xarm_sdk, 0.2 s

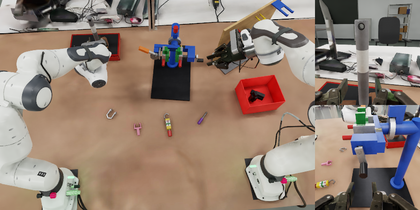R 497 -265 287, 11 83 -55, 99 -13 0, 35. L 751 334 193, 97 14 -21, 14 -99 0, 52. Camera -164 24 1267, 41 -2 -91, -6 -100 -1
right.set_servo_cartesian([497.5, -264.8, 287.4, 179.7, -56.6, 82.6])
right.set_gripper_position(340)
left.set_servo_cartesian([751.1, 334.2, 192.6, -179.0, -78.2, 7.1])
left.set_gripper_position(508)

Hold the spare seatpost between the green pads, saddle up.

right.set_servo_cartesian([497.6, -264.9, 287.5, 179.6, -56.6, 82.6])
right.set_gripper_position(333)
left.set_servo_cartesian([771.5, 337.1, 187.7, -179.1, -78.0, 7.8])
left.set_gripper_position(503)
